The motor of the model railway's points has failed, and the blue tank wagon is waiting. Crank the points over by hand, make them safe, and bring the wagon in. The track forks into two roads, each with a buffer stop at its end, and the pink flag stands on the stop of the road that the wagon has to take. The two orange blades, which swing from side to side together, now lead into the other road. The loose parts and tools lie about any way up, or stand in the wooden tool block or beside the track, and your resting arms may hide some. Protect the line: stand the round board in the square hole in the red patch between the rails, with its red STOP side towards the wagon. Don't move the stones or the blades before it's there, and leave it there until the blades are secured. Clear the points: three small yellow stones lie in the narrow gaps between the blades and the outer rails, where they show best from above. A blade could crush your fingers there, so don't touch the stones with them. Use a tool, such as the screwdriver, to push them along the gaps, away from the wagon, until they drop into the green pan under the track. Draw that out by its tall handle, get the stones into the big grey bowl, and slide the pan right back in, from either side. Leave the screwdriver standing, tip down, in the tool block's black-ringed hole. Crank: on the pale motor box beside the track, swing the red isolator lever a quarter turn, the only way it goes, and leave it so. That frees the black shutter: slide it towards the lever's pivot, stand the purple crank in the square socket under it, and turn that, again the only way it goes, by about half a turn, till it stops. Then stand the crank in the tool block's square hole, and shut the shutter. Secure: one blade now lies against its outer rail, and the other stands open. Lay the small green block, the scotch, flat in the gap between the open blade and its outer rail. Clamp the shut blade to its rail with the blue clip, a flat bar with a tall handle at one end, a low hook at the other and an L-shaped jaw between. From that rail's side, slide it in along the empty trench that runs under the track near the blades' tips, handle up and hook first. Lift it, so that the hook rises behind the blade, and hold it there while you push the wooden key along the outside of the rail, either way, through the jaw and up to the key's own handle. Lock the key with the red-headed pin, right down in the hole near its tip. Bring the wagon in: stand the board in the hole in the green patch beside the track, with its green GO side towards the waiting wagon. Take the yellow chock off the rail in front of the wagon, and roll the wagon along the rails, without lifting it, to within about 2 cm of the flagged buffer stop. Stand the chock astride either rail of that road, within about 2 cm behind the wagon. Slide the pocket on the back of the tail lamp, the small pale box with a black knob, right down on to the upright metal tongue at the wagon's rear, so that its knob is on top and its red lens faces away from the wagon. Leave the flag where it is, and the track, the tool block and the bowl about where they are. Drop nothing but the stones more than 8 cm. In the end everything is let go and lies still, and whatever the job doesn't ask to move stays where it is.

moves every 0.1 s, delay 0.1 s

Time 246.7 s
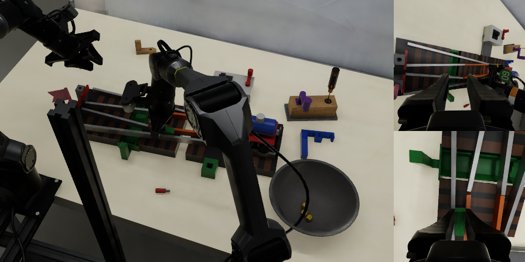C551 R472725432483598502517501599016 L432690451557580517582443494028

R499506503
R499507503
R499508503
R499507502
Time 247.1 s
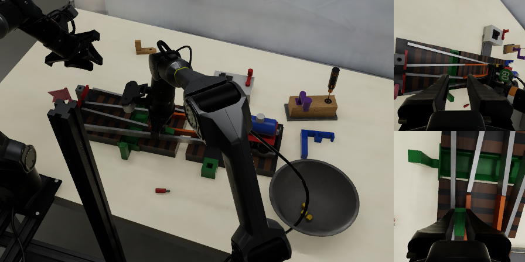C551 R472725433483599502517501599016 L432690451557580517582443494028

R499505502
R499504501
R499504501
R499504501
R499504501
R499503501
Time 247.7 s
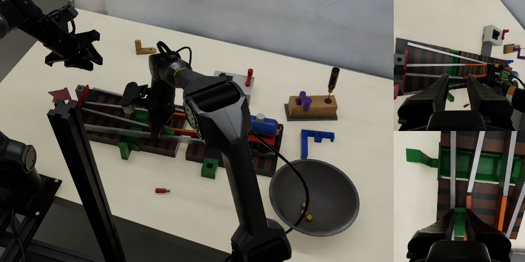C551 R472726433483599501517501599016 L432690451557580517582443494028

R500502501
hold
hold
hold
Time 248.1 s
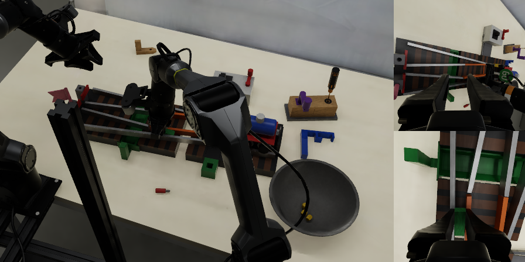C551 R472727433483599502517501599016 L432690451557580517582443494028

hold
R500499501500500501514
R500500500500500500511
R500500500500500500507
hold
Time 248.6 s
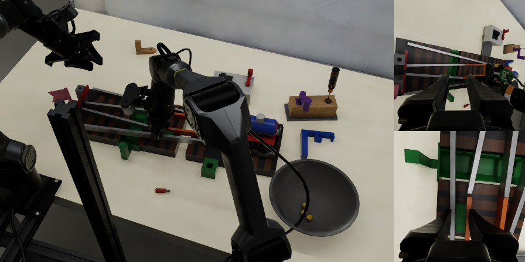C551 R471727433483598502517501599025 L432690451557580517582443494028

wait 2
R501492500
R502484499
R502479499
R502473500
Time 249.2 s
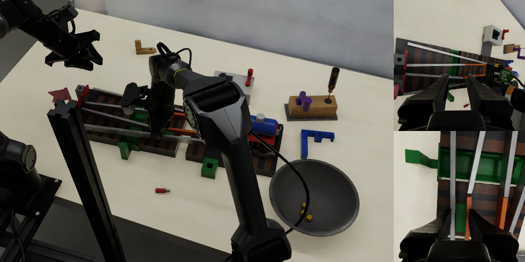C551 R471726432483598502517501599025 L432690451557580517582443494028

R507465493502498500500
R513458486504497500500
R532456482507496497500
R549458481508496493500
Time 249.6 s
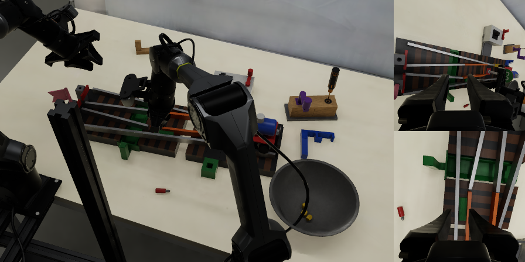C551 R473714429481598505515497599025 L432690451557580517582443494028

R555468487507497491500
R553476493506499490500
R550482496506500490500
R538488496504500492500
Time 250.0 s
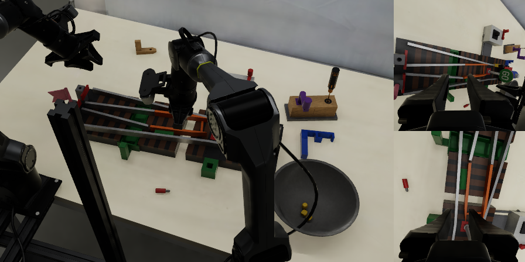C551 R488705426488598512512489599025 L432690451557580517582443494028

R538489496503501493500
R541489495502502494500
R547488494502503494500
R538490495502502494500
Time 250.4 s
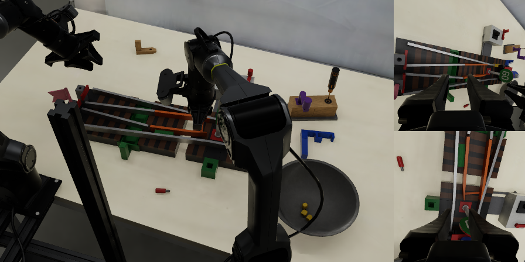C551 R500702425494599516513485598025 L432690451557580517582443494028

R539493496501504496505
R542496496500506497505
R547497495499508498500
R537497496500506499500
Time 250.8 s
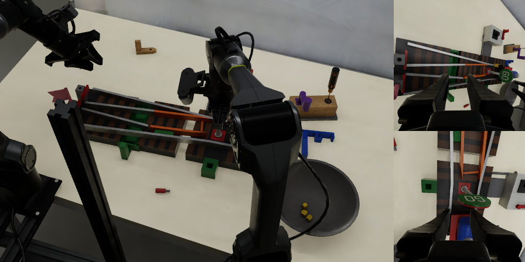C551 R514701424499599516520484597030 L432690451557580517582443494028

R536499497499507501500
R539501498499509503500
R543503499498512505500
R533503499498509504500
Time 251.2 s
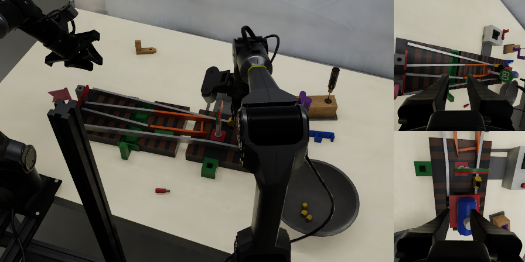C551 R527701423498599516530486594030 L432690451557580517582443494028

R532505500498507504500
R535507502498507504500
R541507503499507505500
R533504503499505504500
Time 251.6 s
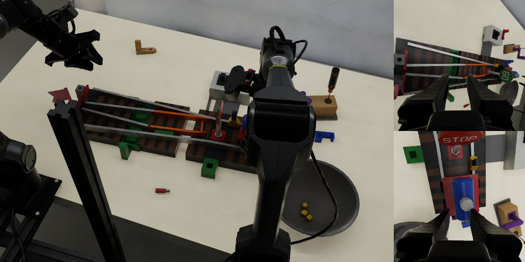C551 R537703423495599514538489592030 L432690451557580517582443494028

R533505503499502502506
R535507504498499500506
R540510504
R532508502
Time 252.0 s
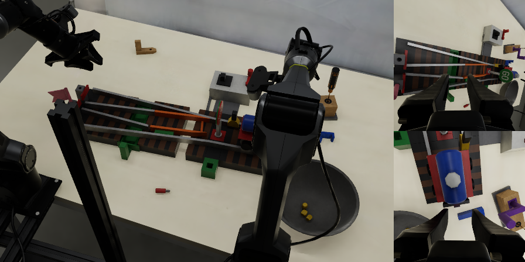C551 R549706424494599513540490591035 L432690451557580517582443494028

R532510503497496499500
R534513505496493498500
R538517505495491497500
R530514501496493498500
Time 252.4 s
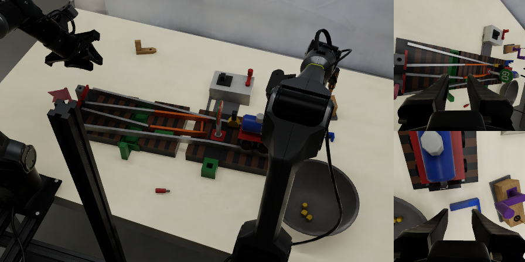C551 R559710427494599511536492593035 L432690451557580517582443494028

R529517503495491498500
R530520507494489497500
R532524508494488496500
R526519504494491497500
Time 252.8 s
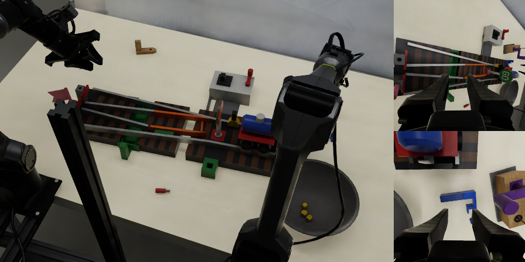C551 R570719430495600506525495597035 L432690451557580517582443494028

R519518505495493498500
R514516507496495499500
R511515507497496499500
R509513505497496499500
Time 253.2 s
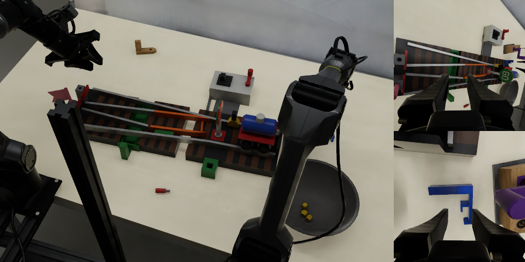C551 R574725433496600503518498598035 L432690451557580517582443494028

R508510504497497499500
R508507503498497499500
R507506502498498499500
R506506502498498499500
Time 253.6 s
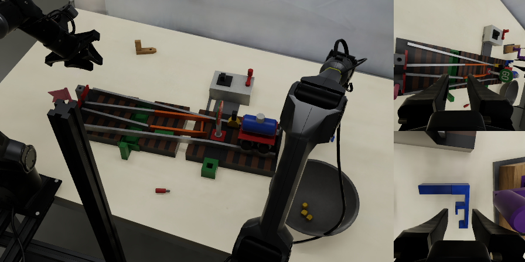C551 R575729435496600502516499599035 L432690451557580517582443494028

R506505502
R506505502498498499500
R505503501
R504501499
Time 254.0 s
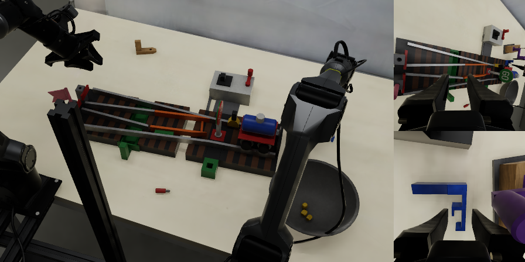C551 R576731436496600501515499599035 L432690451557580517582443494028

R503500498
R503499498
R503499498
R503498498
R502498497
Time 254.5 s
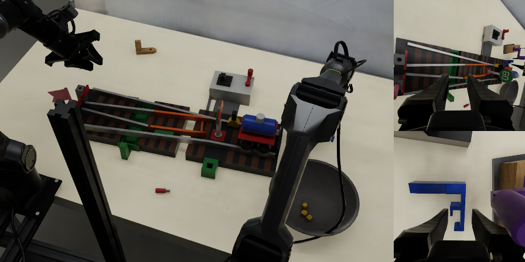C551 R577731437497600501514500599035 L432690451557580517582443494028

R501499497
hold
hold
hold
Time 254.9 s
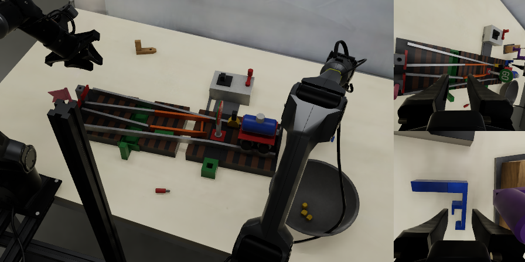C551 R577731436497600500514501599035 L432690451557580517582443494028

hold
R501507500
R501512501
R501515501
R501513501
R501511501
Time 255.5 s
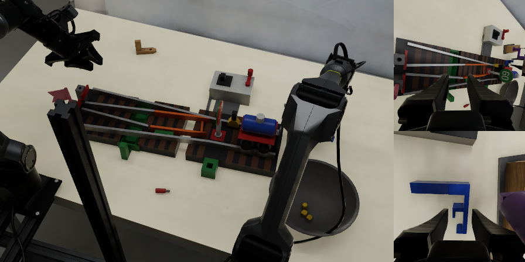C551 R577734436496600498514502599035 L432690451557580517582443494028

R501511500
R501512500
R500513500
R500512500
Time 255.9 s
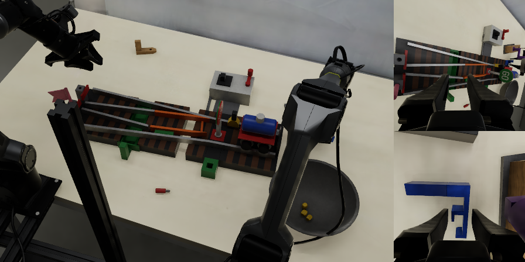C551 R577737436496600498514502599035 L432690451557580517582443494028

R500512500
R500509500
R500506500
R500504500
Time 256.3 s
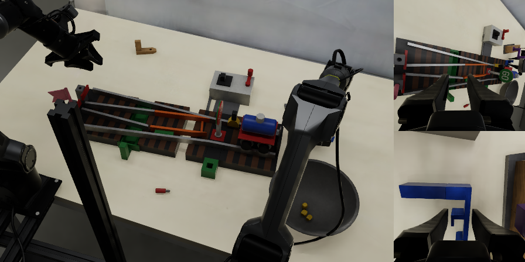C551 R577738436496600498514502599035 L432690451557580517582443494028

R500504500
R500504500
R500504500501500500494
R500503500500500500494
R500502500
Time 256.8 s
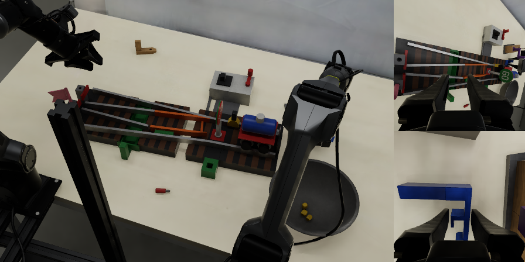C551 R577739435497600499514502599030 L432690451557580517582443494028

hold
hold
hold
R500500500500500500471
R500500500500500500471
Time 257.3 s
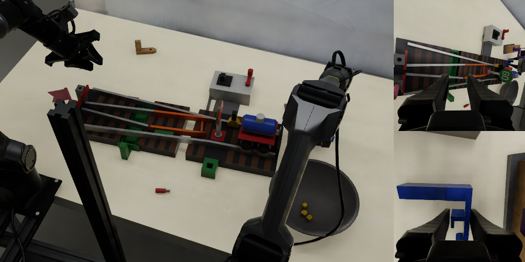C551 R577739435497600499514502599027 L432690451557580517582443494028

R500501500500500500478
R500501500500500500478
R500500500500500500478
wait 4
R500493500 L512503504506504503500
R500486500 L523506508512507506500
R500482500 L533500503518509505500
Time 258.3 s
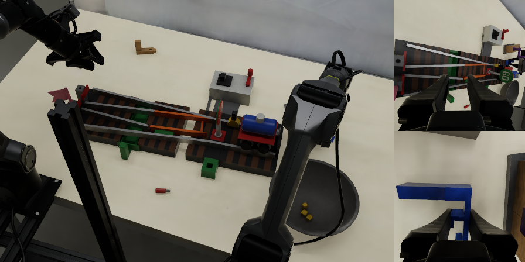C551 R577739435497600499514502599024 L435690452556580519583445488028

R500477501 L536494497519508503500
R500477501 L526493495514505501500
R499466497504502499490 L522491493516505500500
R498457492506503499490 L521490491518505500500
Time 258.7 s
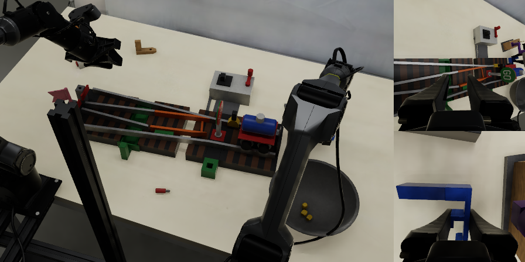C551 R577736435496600498514502599024 L445689451557578528582450472028

R498462492505503500490 L516493492515504500500
R491465488505506502490 L512493494514504500500
R483466482504509505490 L509494494514504500500
R476464478504511506490 L509494493515505501500
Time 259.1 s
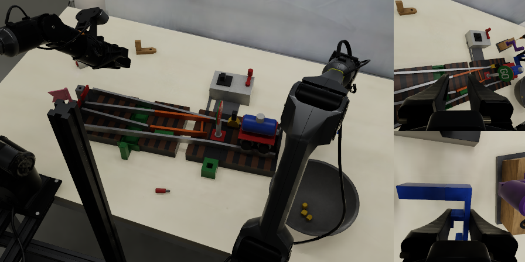C551 R576725431497600503518497598024 L450688448559572537580456458028

R482472486504508505490 L506496496511503501500
R478475485504510506490 L506496497512503500505
R472476482504512509490 L506495495514504500505
R470477481504514509490 L506495494515505500500
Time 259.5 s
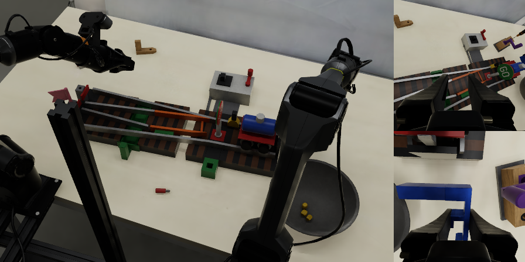C551 R569718425492599507528495596024 L452687446561567543577463449032

R467475483505514510490 L506495496516506500500
R464475483505514511490 L507496498517506501500
R464476485505513511490 L507496499516506501500
R462477486505512511490 L507496500517507500500
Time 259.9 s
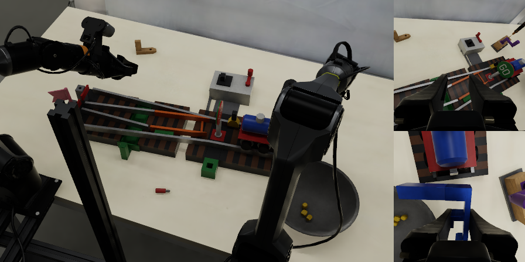C551 R561712420485598512541495591024 L454687444563561548574472439033

R459477486506512512490 L508496500516507500500
R457476485506512513490 L509496499517507500500
R455476487506511513490 L510496499516507499500
R454476489506510513490 L511496500516507499500
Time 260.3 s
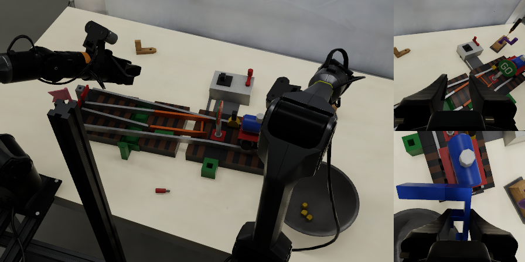C551 R550706414476595520553496584024 L456688445566553553570482431033

R453477489506509513490 L511496500516508500500
R465482493504507510490 L509498500512506500500
R465483498504506511490 L509498500512506500500
R460481501504506513490 L510498500513507500500
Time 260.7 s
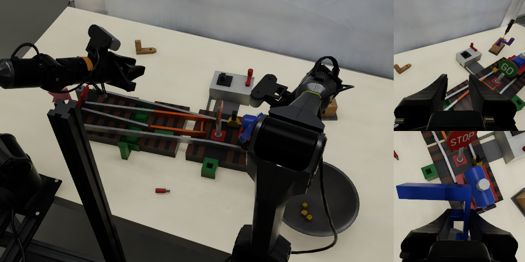C551 R538701411468591527561498579024 L458687445570545556565494424033

R455479502504507516490 L511498499515508500500
R453479509503507517490 L512497498515508500505
R454479515502506518490 L512496497515508500505
R454480519501505518490 L512495498516508500500
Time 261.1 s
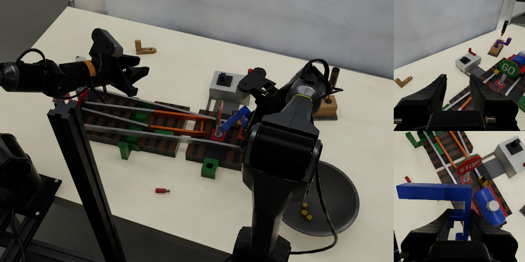C551 R524697413456584532567507574024 L461687446574536557558507419037

R468483514501503513490 L508497498512506500500
R469483516501503513490 L508496497512506500500
R466482519501503515490 L508495496513506500500
R461480522500503517490 L509495496515507500500
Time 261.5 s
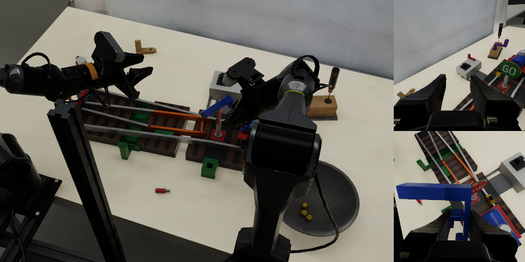C551 R515694417448578534569514571024 L463686446577529557554516418037

R460477525501503518490 L508494495516508501500
R460474525502503519490 L508493494517508501500
R463473523503502518490 L507493495516508501500
R468478529502502517490 L505492495516507501500
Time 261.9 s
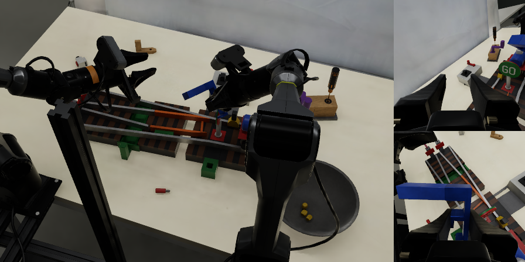C551 R504690425437569536568527568024 L465684446582521554547531417037

R473483536501502516490 L504492495516506501500
R476486539500503515490 L504493495517506501500
R483487526500502511490 L504492495519507502500
R489488513501501507490 L504490495521507503500
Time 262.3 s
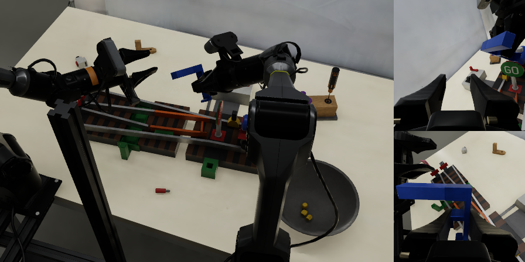C551 R497688435429559538566537566024 L467681446585512552541546421037

R492488505502500504490 L507489486522510503500
R494489503502499503490 L510488479522512502500
R494489502502499502490 L508493483515509501500
R494489502502499502490 L510495484509508500500
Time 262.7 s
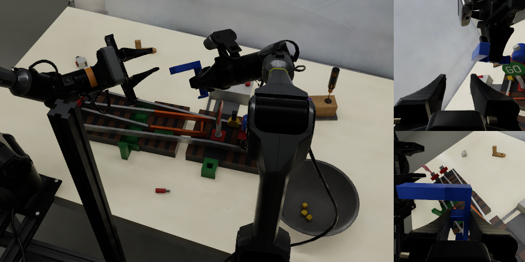C551 R496688437428557538565539565024 L469677443589503545532564431037

R495491500 L511497484505508499500
R496493499 L512498484504508499500
R497495499 L511497484504508499500
R499496499 L510496487503506499500
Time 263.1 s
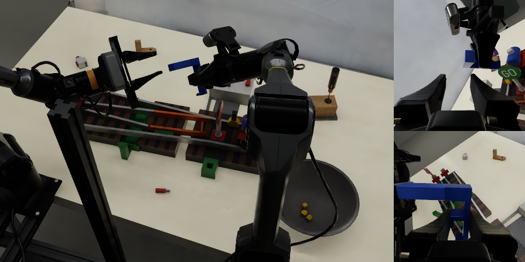C551 R495686438427556539565539566024 L471676439592501539528569433037

R499497499 L509496488503506498500
L509496489503505498500
L509494490503505498500
L509494489503505498500
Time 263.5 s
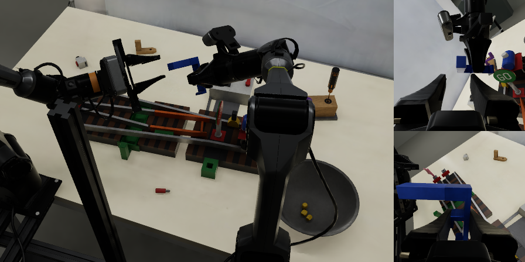C551 R495686438426556538564539566024 L473676437594500534525570433037

L507495492502504498500
L505495494502503498500
L504496497501503499500
L504496497501502499500
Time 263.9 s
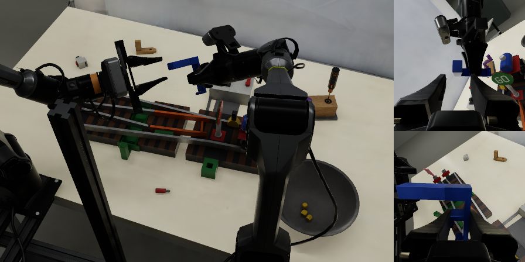C551 R495685438426556539564539566024 L474676435595499532523571433037

L504496497
L503497499
L502497499
L501498499
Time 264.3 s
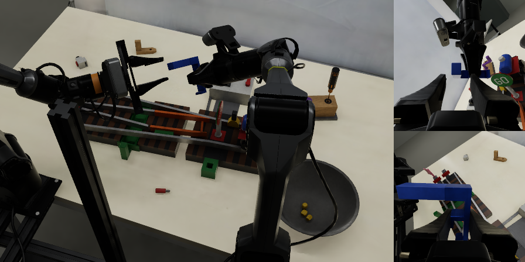C551 R495685438426556539564539566024 L475675435595499531523571434037

hold
hold
hold
hold
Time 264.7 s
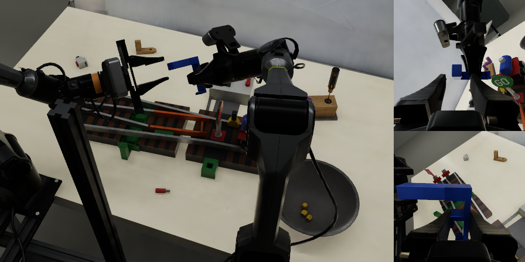C551 R495685438426556539564539566024 L475675434595498530523571434037

hold
L506499503
L511499505
L513499506500500500500
L509500505
L507500504
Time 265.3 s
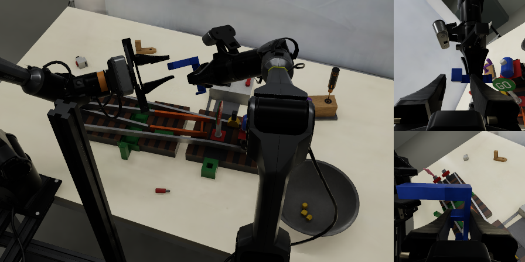C551 R495685438426556539564539566024 L479675435595498530523571433037

L507499504
L508499504501500500500
L507500504
L507501503
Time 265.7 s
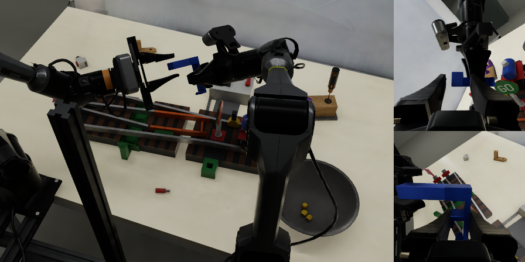C551 R495685438426556539564539566024 L482674436596498529522571433037

L507499503
L504499503501500500490
L502499502501500500490
L500500501501499500495
